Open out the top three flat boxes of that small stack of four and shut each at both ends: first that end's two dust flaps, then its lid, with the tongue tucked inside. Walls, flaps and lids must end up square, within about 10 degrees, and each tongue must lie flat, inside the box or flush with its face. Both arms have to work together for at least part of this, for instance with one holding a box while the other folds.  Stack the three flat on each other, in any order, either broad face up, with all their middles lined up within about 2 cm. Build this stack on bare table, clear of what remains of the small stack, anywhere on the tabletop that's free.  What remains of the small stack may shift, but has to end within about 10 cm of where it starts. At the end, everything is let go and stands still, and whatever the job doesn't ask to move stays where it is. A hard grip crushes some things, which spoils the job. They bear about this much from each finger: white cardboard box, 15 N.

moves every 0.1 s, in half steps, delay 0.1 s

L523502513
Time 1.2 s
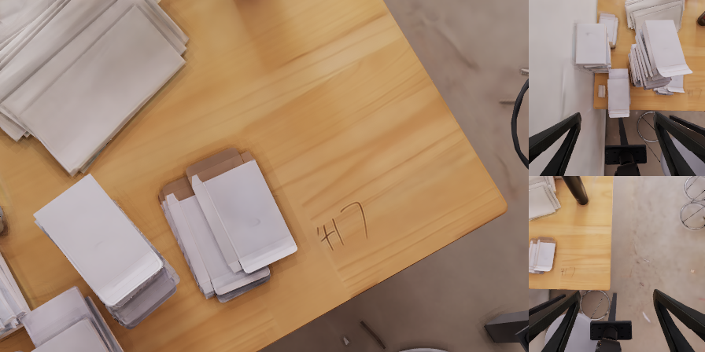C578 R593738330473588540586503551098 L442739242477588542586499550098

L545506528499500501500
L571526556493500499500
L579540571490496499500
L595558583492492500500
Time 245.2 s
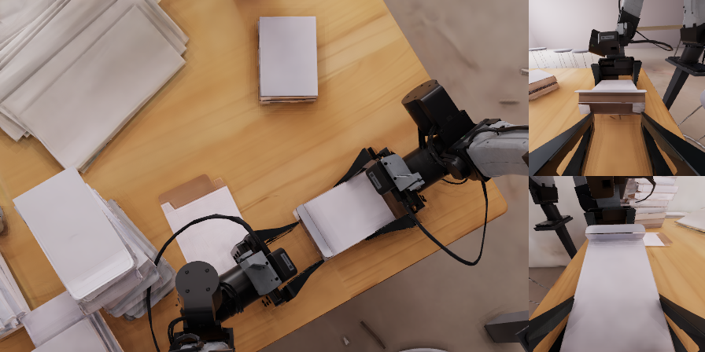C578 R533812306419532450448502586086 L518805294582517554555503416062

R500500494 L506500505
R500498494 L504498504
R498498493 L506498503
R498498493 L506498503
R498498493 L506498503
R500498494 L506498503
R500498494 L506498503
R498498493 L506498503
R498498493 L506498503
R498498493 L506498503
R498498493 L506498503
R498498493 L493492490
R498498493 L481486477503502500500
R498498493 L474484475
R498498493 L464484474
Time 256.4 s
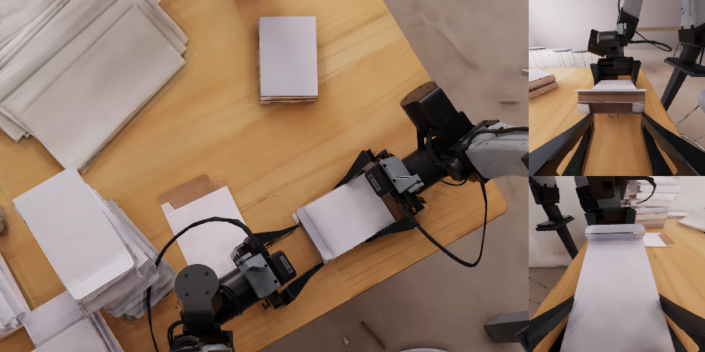C578 R533811305420531449447502585086 L518805292583516554555502416062

L506500514
L506500511
L504500507
R498500496 L504500504
R498500496 L504500504
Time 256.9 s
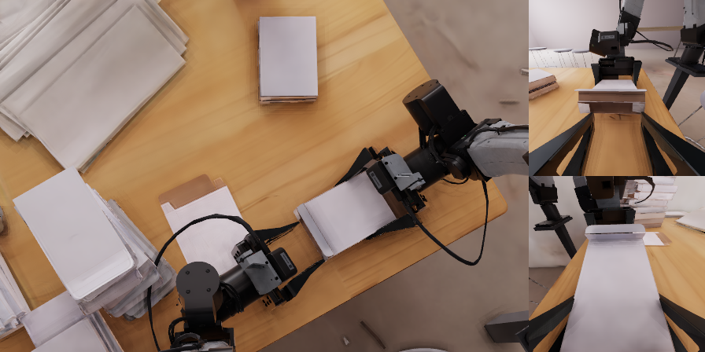C578 R533812306419532450448502586086 L518805293582516554555502416062

R498498496 L503498503
R500498494 L504498501
R498498496 L504498501
R498498496 L504498501
R498498496
R498498496
R498498496
R498498496 L504498501
R498498496
R498498496 L491492489503502500500
R498498496 L479486475
R498498496 L469484474
R498498496 L462482473
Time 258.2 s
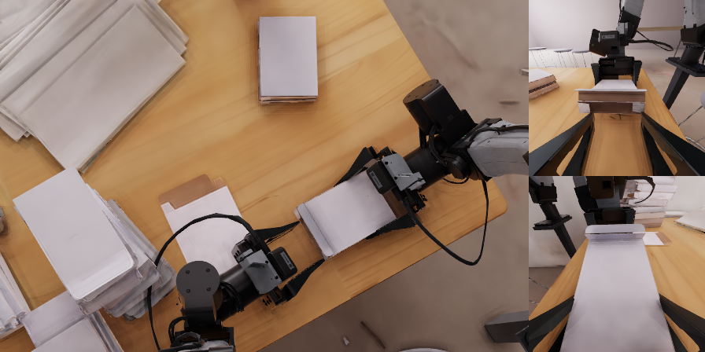C578 R533812306419532450448502586087 L518805293582516554555502416062

L467484477
R503500503 L472484480
R504502504 L478486480
R504504504 L481486479
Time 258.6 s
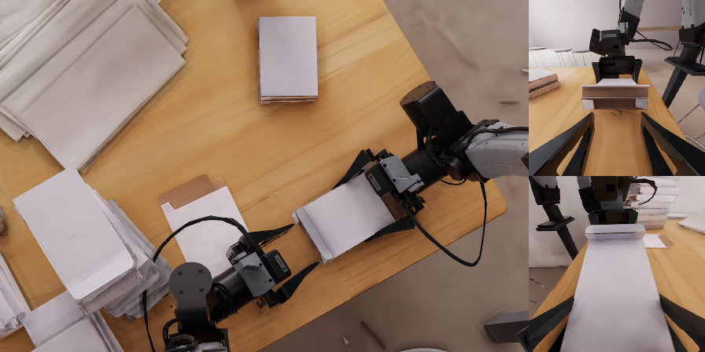C578 R533811305420531449447502585087 L516805293583516554554502416062

R504504504 L480486481
R503504503 L480486481
R501504501 L480486481
R503502500 L485486486
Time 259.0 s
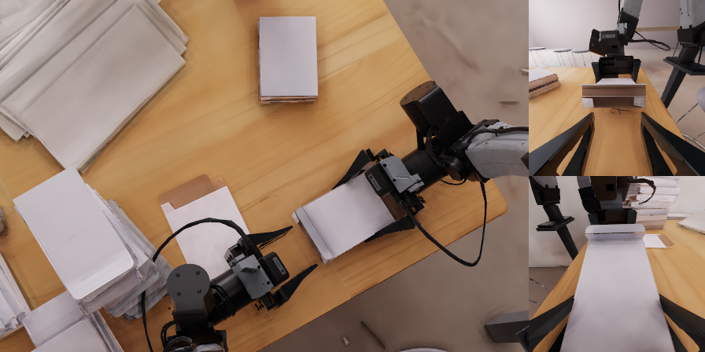C578 R533811305420531449447502585087 L515805291583516554554502416062

L494492492
L498498493
hold
hold
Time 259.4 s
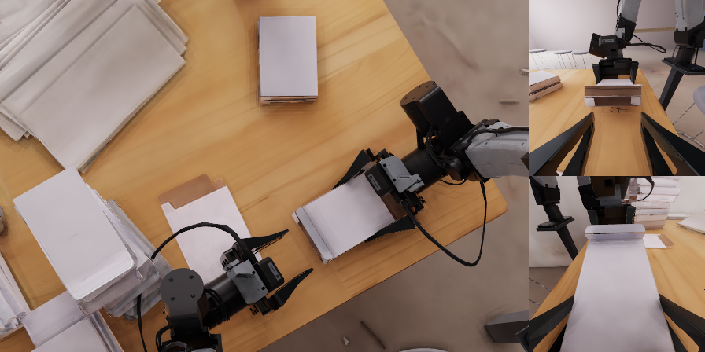C578 R533811305420531449447502585087 L514803290583516553553503416062

hold
hold
L509488517499504501500
L518476531500510503500
L520486538503504503500
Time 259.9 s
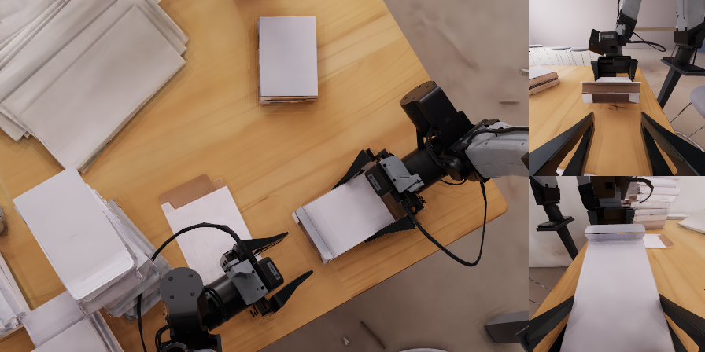C578 R533811305420531449447502585087 L514804290583518552553499415062

L518502536503498503500
L519512521
L518512519499498501500
L512510519
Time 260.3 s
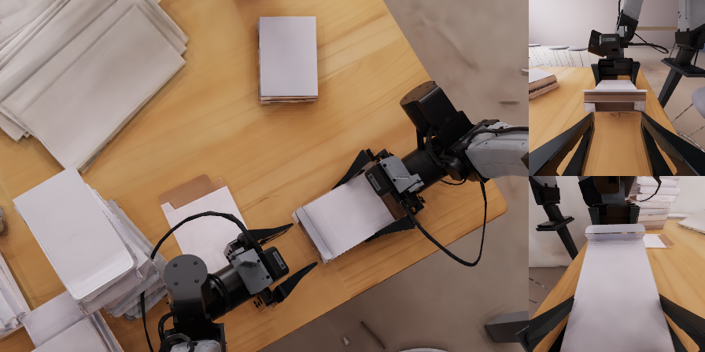C578 R533811305420531449447502585087 L516803292584519551552500415062

L511508518
L508508518500498500500
L508508518
L506508517
L506510517
L506510517
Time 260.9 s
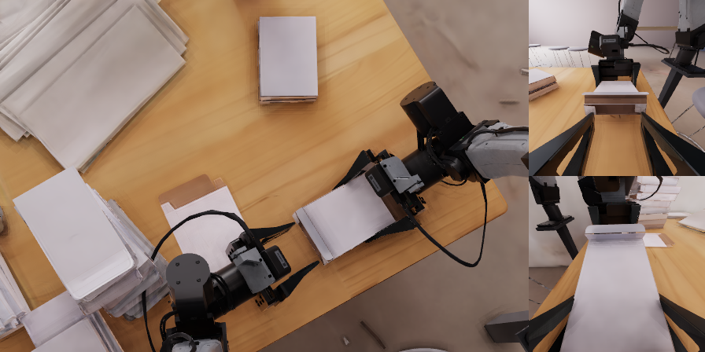C578 R533811305420531449447502585087 L516802293584518551552501415062

L506512511
L503512506
L502508504
L500504503
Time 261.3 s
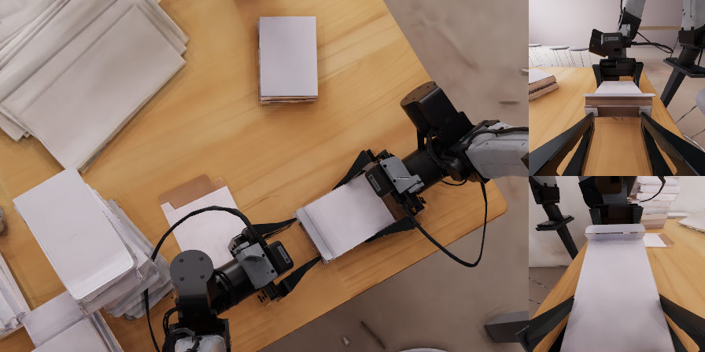C578 R533811305420532449447502585087 L517804295584518552553500415062

hold
hold
hold
L490492488503500500500
L477486475503502500500
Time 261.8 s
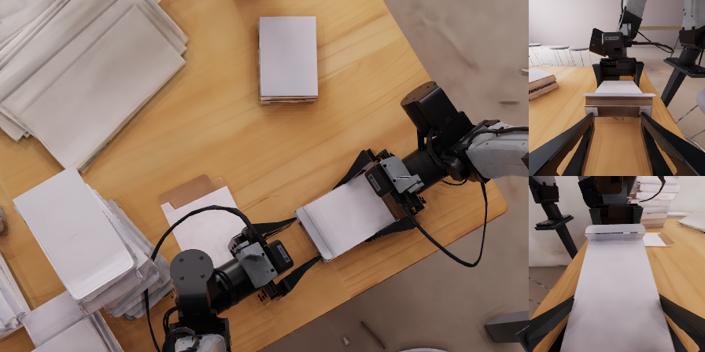C578 R533812305420532450447502585087 L517804295584518552553500415062

L469484474503502500500
L464480474504502501500
L474476478506502500500
L485478478506504500500
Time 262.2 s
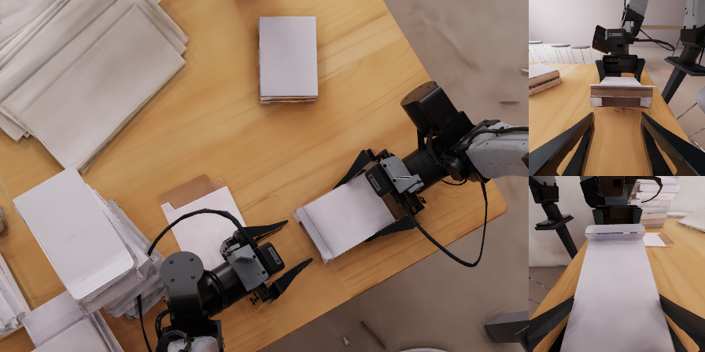C578 R533812305420532450447502585087 L513805294583519553554499416062

L494482478
L495482479
L497482480
L495482482
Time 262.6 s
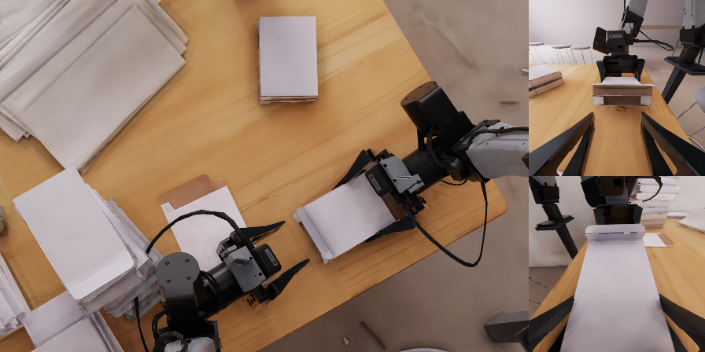C578 R533811305420531449447502585087 L512804293583519553554500416062

L495482482
L497484486
L498490490
L500496494
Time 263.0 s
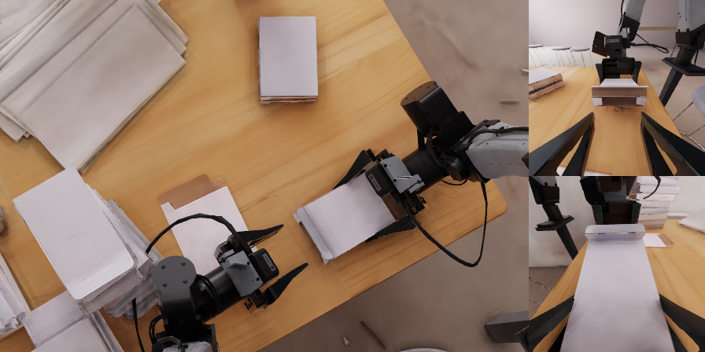C578 R533811305420531449447502585087 L512802292584518552553501415062

hold
hold
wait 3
L503480508498500514495
L506460517494500530495
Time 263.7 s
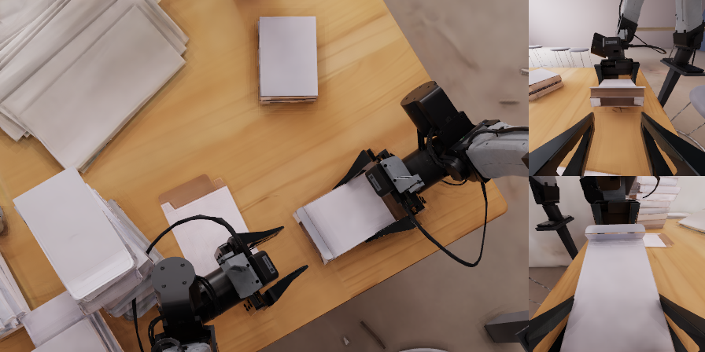C578 R533811305420531449447502585087 L512803290584520550552497415061

L511428532502500548495
L514410549509502563495
L523422549504504572495
L523438552500502576495
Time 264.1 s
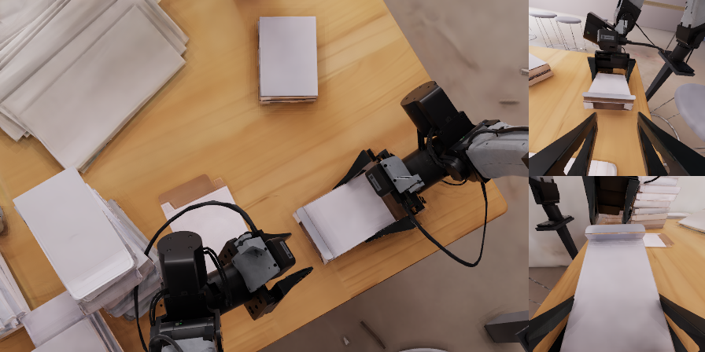C578 R533811305420531449447502585087 L515793289578548541551490414052

L524476556490500578495
L527508559479496579495
L529530560476494576495
L527552559474492574495
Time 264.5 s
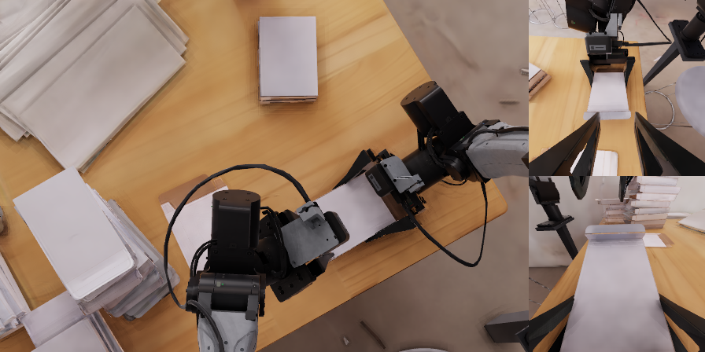C578 R533811305420531449447502585087 L522787292560574531549496413046

L517560552477490566495
L513556551484490559495
L501550540490490543495
L495548531495492531495
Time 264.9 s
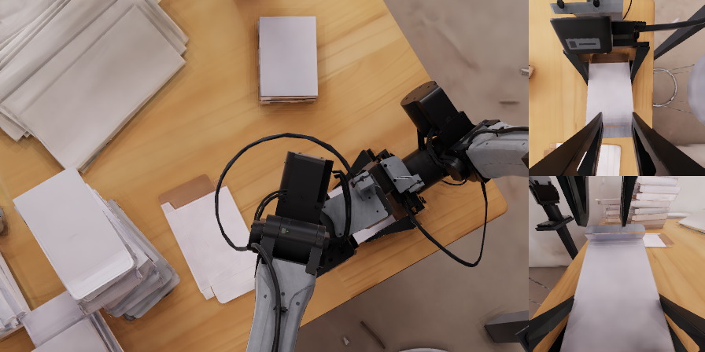C578 R533811305420531449447502585087 L527794297531593517549499413038

L486530517498494517500
L485514510499496507500
L492510509
L497510509
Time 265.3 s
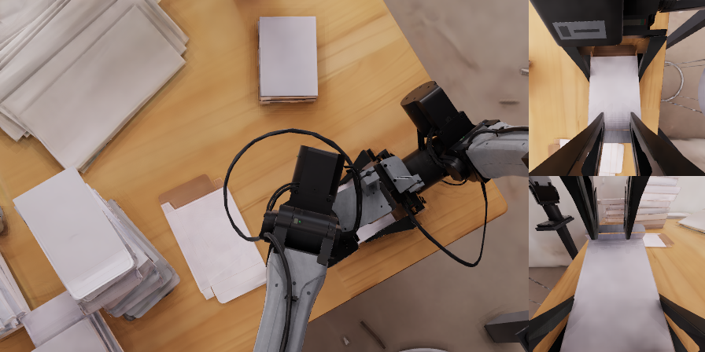C578 R533811305420531449447502585087 L525796298526595517550501414035

L497510509
L497510509
L497510509
L497510509
L497510509
L497510509
L497508509
L499508504
L500504503
hold
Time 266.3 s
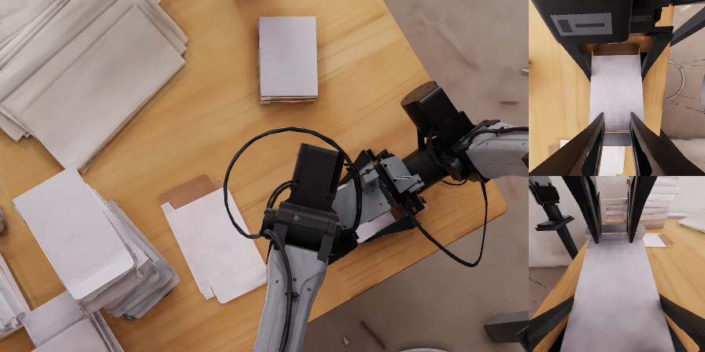C578 R533811305420531449447502585087 L525797299525595517551501414035

hold
hold
hold
L496512504499496504500
L490524507496494507500
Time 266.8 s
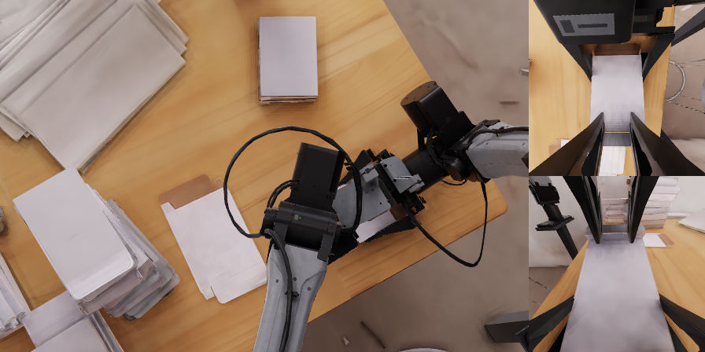C578 R533811305420531449447502585087 L525797299525595517551502414035

L484520502499496507500
L480510495502500504500
L484496488501502499500
L489494479500504494500
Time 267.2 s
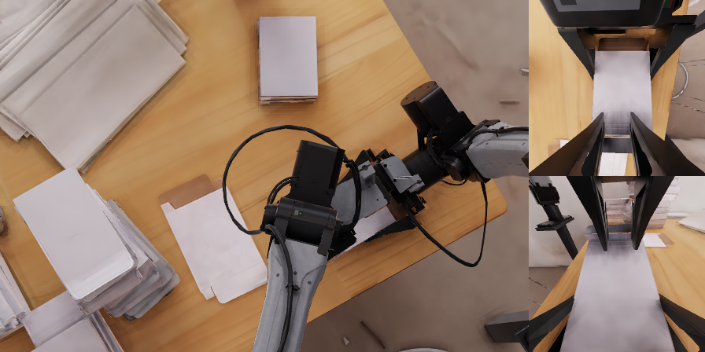C578 R533811305420532449447502585087 L523800300522596516553502415035

L489488473500504494500
L485482467498504496500
L483480468
L485474472501504496500
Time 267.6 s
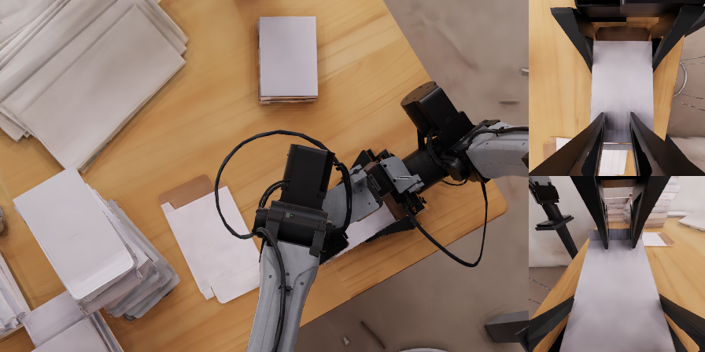C578 R533812305420532449447503585087 L521801298522596515553501415035

L486474476504504493500
L489474482508506491500
L497478483505506494500
L501482484503504497500
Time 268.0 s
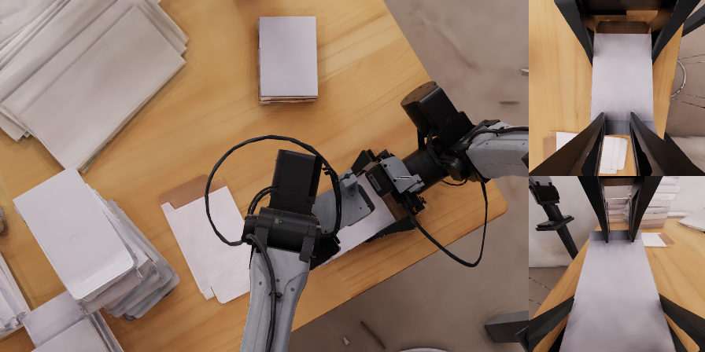C578 R533811305420531449447503585087 L518800297524596516553501415035

L505472486509504487500
L507462490518506475500
L512454493527504457500
L520448494533502441500
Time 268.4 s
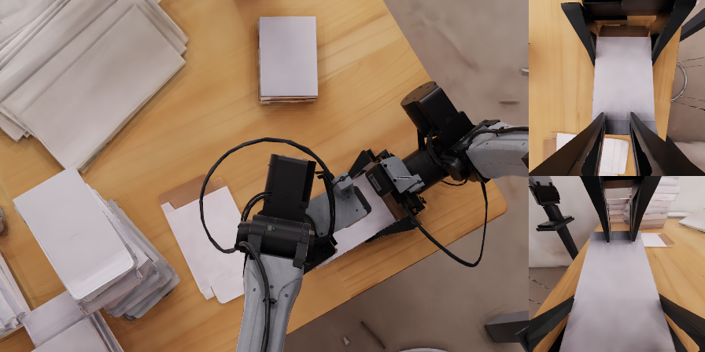C578 R533811305420531449447503585087 L518800298529593521554502416035

L526456484536506429500
L530466474534508425500
L530492462526510426500
L530510457517512429500
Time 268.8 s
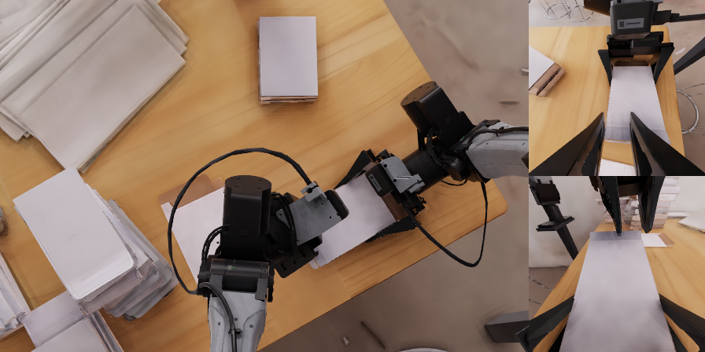C578 R533811305420531449447503585087 L519797302558567546556508418035

L530496457508514450500
L528482461502516472500
L524482468498512484500
L518486475501510490500
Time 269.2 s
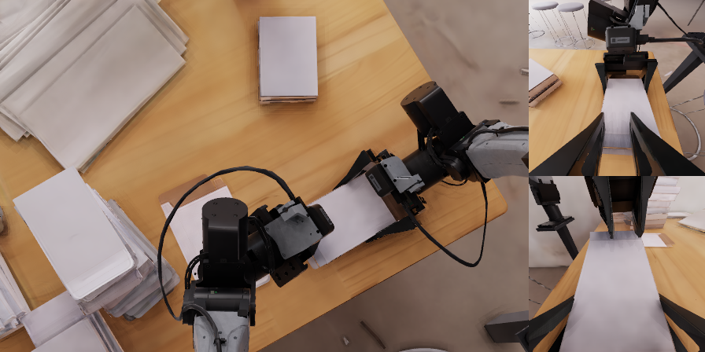C578 R533811305420531449447503585087 L521796300570554547555502416035

L513488477501508493500
L512490478503506494500
L511490480503506494500
L511490480501506496500
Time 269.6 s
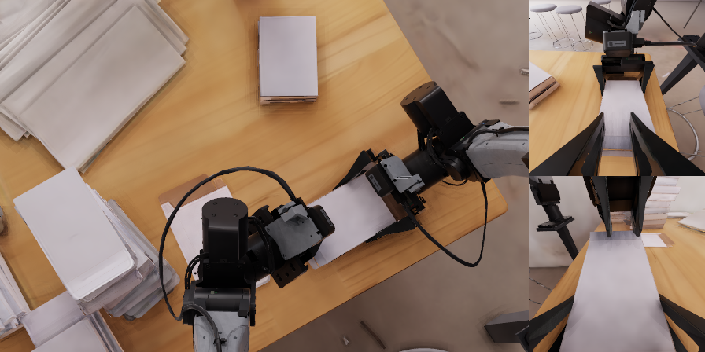C578 R533811305420531449447503585087 L521796299571552546554501416035

L509488484501504496500
L507484490
L503486494
L501492499
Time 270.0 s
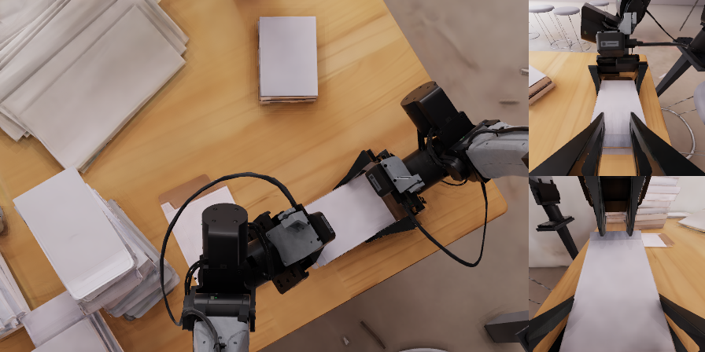C578 R533811305420531449447503585087 L522795297573551545552500415035

hold
hold
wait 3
L493516493501500493500
L484532485501498484500
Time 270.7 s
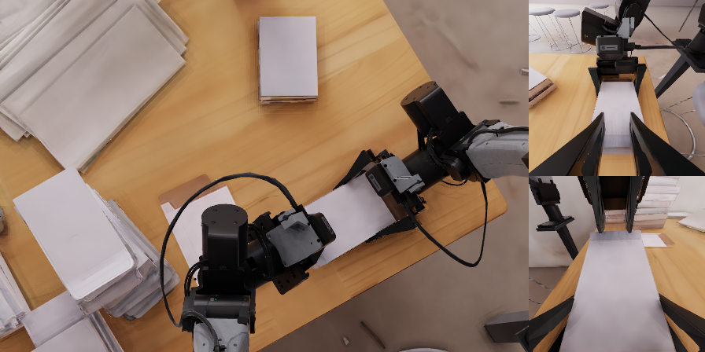C578 R533811305420531449447502585087 L522794297574549546552502415035

L482538478500500486500
L478542477497502489500
L481540482497504492500
L482542484496504493500
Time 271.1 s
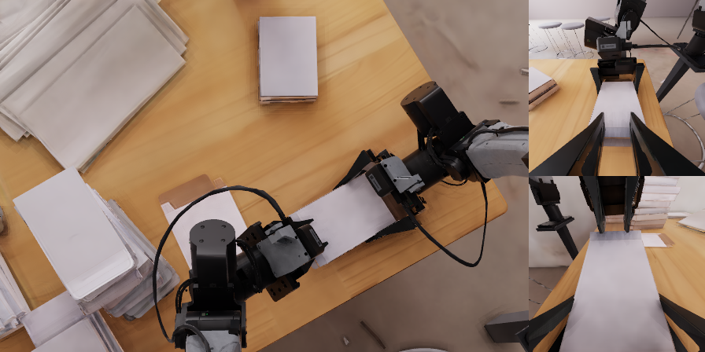C578 R533811305420531449447502585087 L520796295576542549553503415035

L482546484494502489500
L484546482495500485500
L485550484492500482500
L488552481491500480500
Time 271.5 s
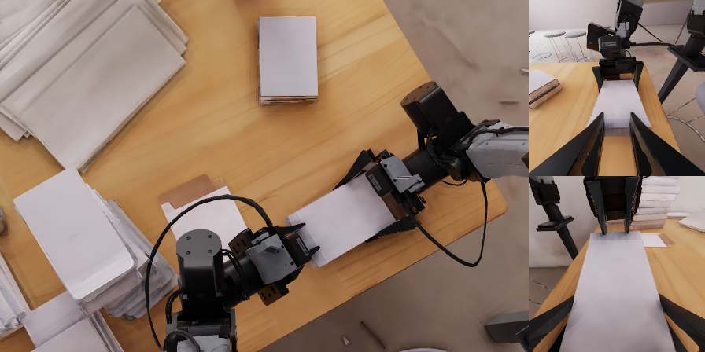C578 R533811305420531449447502585087 L517798294579534551553505415035

L489554482490500485500
L491554483488500486500
L495550487491502483500
L497548492494502480500
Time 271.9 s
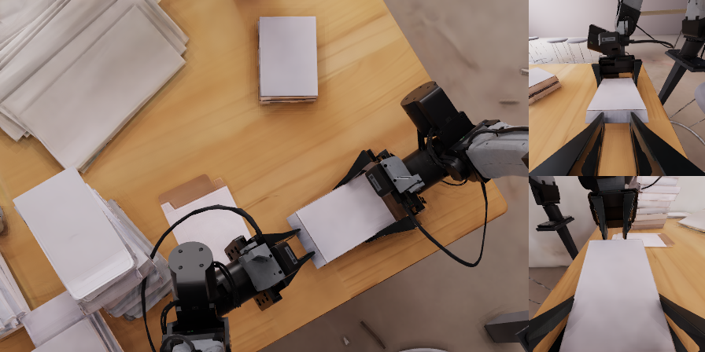C578 R533811305420531449447502585087 L516801293581527552552505415035

L510544504493500488500
L518540516490498493500
L520534519491498497500
L521530522494498500500
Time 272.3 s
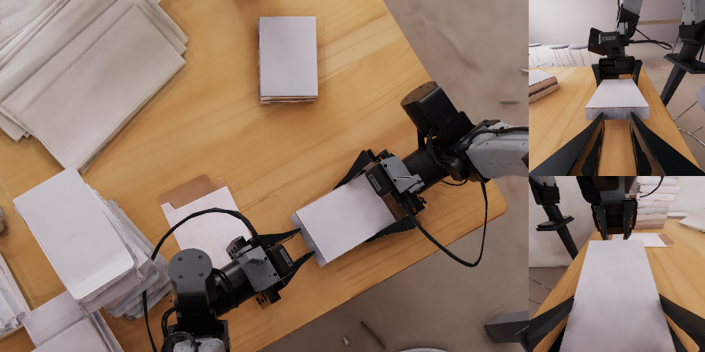C578 R533811305420531449447502585087 L517803293583522551552503415035

L506524514494496500500
L497518506
L482506508496496510517
L465492514498492520517
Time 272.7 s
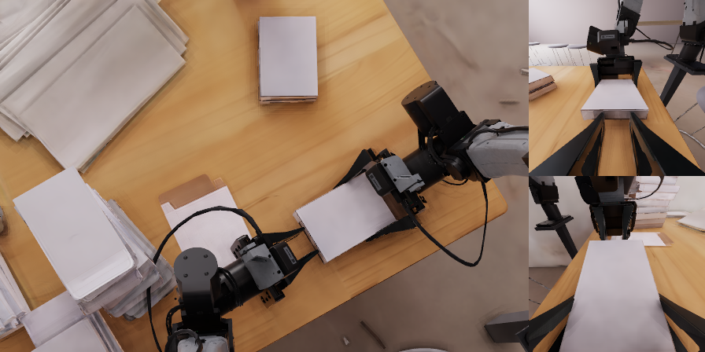C578 R533812305420532450448502585087 L518805293583524550552498415043

L473474511496496537529
L481454515499502551521
L487450523501504564529
L487458532501506572520
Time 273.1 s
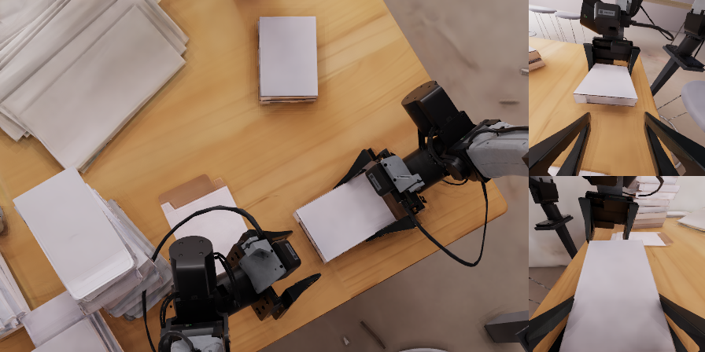C578 R533812305420532450448502585087 L515802289577547542553489416082

L493492534497506571516
L493520537492504567507
L490528531493500548500
L488528527495496531500
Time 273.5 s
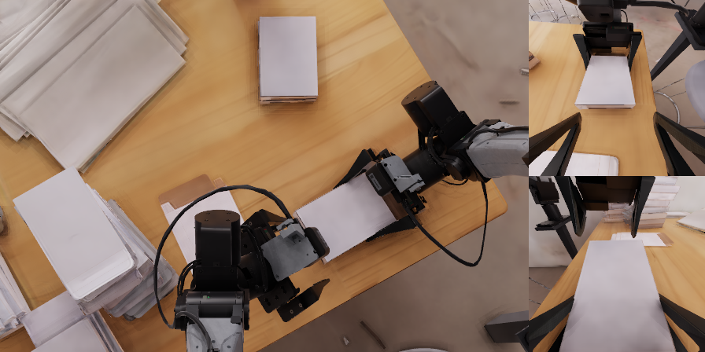C578 R533811305420531450448502585087 L517800290562570535551498414097

L487530520495496520500
L491526513496498513500
L496520513497500509500
L499518513497500506500
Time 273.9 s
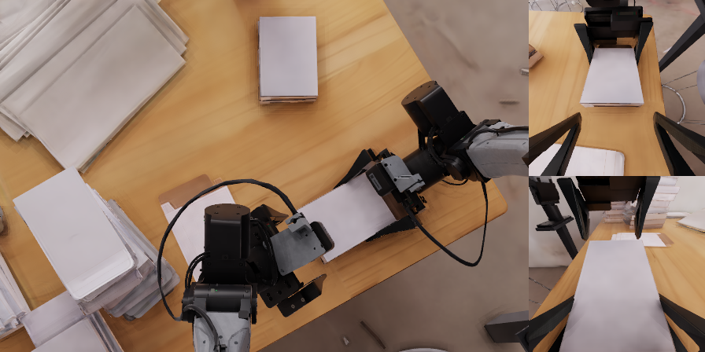C578 R533811305420531450448502585087 L515802291557574536553501415097

L499516513497500506500
L500514508
L500508506
L500502503
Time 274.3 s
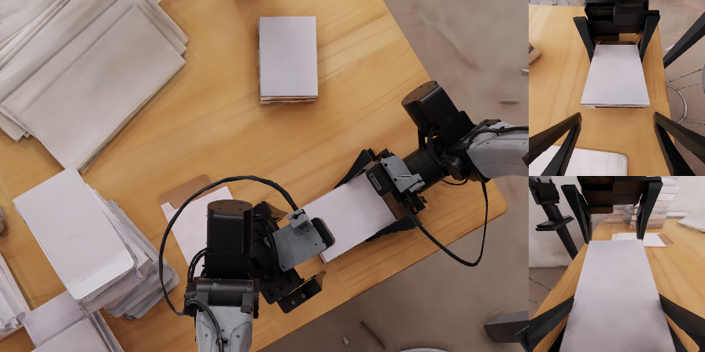C578 R533811305420531450448502585087 L515804293555576535553501415097

hold
hold
hold
L517504514
L535508527503502500500
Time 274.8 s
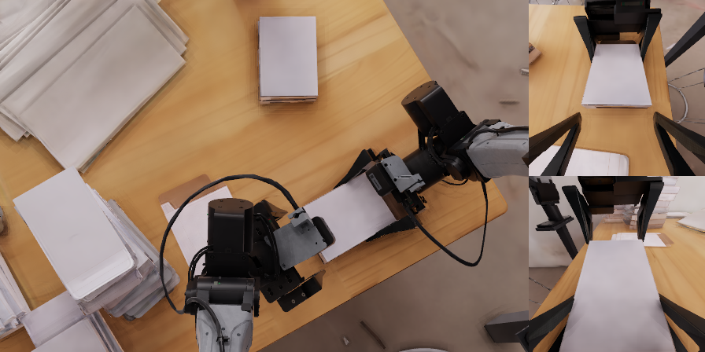C578 R533811305420531450448502585087 L515804293555576535553501415097

L548512534
L549512535
L544510533500496497500
L541508533501494496500
